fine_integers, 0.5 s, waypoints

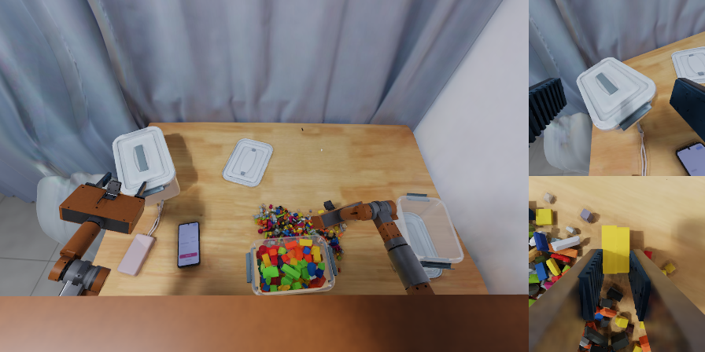R 478 -230 37, 38 14 -91, 34 -94 -1, 20. L 460 400 313, 93 2 -37, -11 -94 -33, 88. Base. Camera 64 -2 920, 57 0 -83, 0 -100 0
47844,-22998,3672,-29556,-5078,-6260,1986,46030,39985,31323,-23972,4171,-16234,8800,0,0,0

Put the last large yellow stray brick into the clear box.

41280,-18195,19239,-30235,2479,-4144,716,46030,39990,31323,-23960,4181,-16253,8800,-2,7,-3
